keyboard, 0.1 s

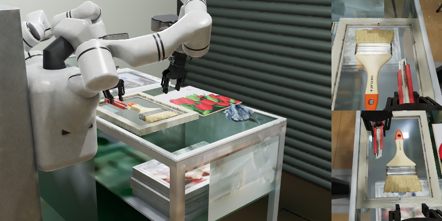R 19 362 1296, -20 95 25, 78 0 63, 46. L -180 442 1432, 26 91 -33, -78 0 -63, 34. Camera 494, 0 32 95, 100 0 0

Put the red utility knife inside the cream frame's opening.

L> a1 f8 s1 x22
